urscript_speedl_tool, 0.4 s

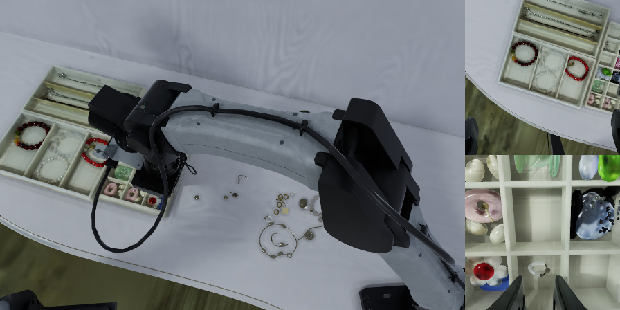R -116 572 230, -15 99 4, 27 0 96, 22. L -350 307 243, -4 90 44, 100 0 8, 98. Camera 608, 3 90 44, 100 -3 0

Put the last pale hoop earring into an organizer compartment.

speedl(in_tool([0.006, 0.000, -0.047, 0.00, -0.01, 0.00]), a=5) # right
rq_move(198) # right
speedl(in_tool([0.000, 0.000, 0.000, 0.00, 0.00, 0.00]), a=5) # left
rq_move(0) # left
